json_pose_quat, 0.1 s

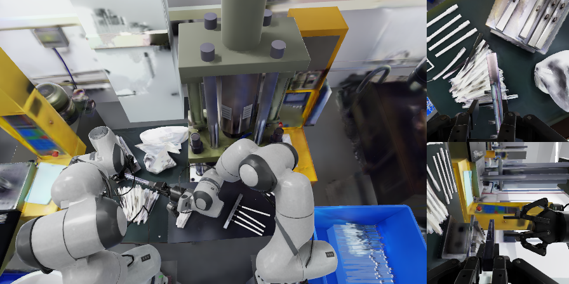R 398 259 192, 42 91 -2, 2 2 100, 16. L 440 369 226, -1 0 -100, 85 -52 -2, 36. Camera -101 -28 1327, 53 -1 -85, -6 -100 -2
{"right": {"position": [0.398, 0.259, 0.192], "rotation": [0.148, 0.156, 0.697, 0.684], "gripper": 0.016}, "left": {"position": [0.440, 0.369, 0.226], "rotation": [0.006, -0.872, -0.489, 0.005], "gripper": 0.036}}

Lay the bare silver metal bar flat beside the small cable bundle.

{"right": {"rotation": [0.149, 0.156, 0.697, 0.684], "gripper": 0.000}, "left": {"position": [0.434, 0.349, 0.229], "rotation": [0.004, -0.855, -0.518, 0.002]}}
